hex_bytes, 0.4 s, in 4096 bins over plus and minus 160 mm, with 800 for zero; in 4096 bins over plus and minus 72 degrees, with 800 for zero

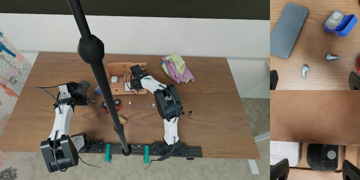R 34 932 571, -7 90 42, 100 4 8, 62. L -320 865 439, 4 80 59, 99 2 -10, 84. Camera 1001, 1 87 49, 100 -1 0

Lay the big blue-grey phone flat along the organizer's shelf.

4BEB544F37F393883E4F79A44B7BC57485B292704D
